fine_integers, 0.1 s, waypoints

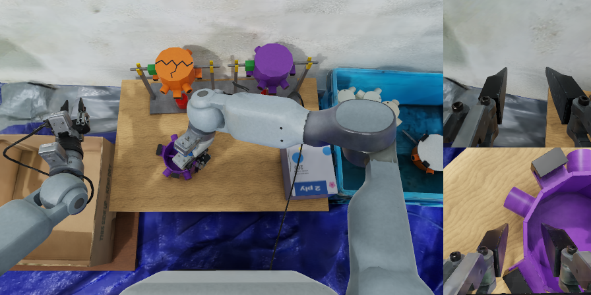R 362 111 213, -27 22 -94, 64 77 0, 34. L 517 430 384, 93 19 -31, 20 -98 0, 38. Camera 143 1 1184, 28 1 -96, 0 -100 -2
36158,11075,21274,-9541,-26382,-1634,3371,51725,42984,38434,-24321,-2516,-17746,3794

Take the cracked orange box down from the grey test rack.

37154,10072,24274,-9651,-26324,-1718,3542,51670,43057,38350,-24321,-2530,-17732,3768
